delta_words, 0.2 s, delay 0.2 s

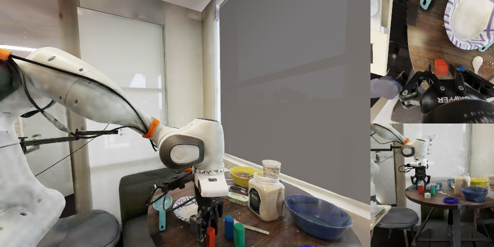R 61 363 407, 0 100 0, 66 0 75, 58. Camera 400, 0 7 100, 100 2 0

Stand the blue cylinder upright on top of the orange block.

R up 6 away 2 tipaway 0 close 1
